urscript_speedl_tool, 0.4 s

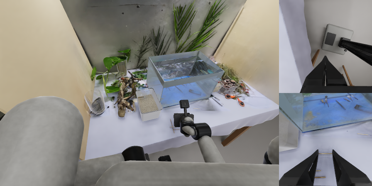R 235 624 418, -5 67 74, 100 1 6, 40. L 37 616 125, 20 98 6, 24 1 -97, 0. Base. Camera 663, 1 72 70, 100 -1 0

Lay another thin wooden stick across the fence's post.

speedl(in_tool([-0.006, -0.041, -0.005, -0.02, 0.00, 0.00]), a=5) # right
rq_move(160) # right
speedl(in_tool([0.000, 0.000, 0.000, 0.00, 0.00, 0.00]), a=5) # left
rq_move(255) # left
set_base([0.000, 0.000, 0.000])
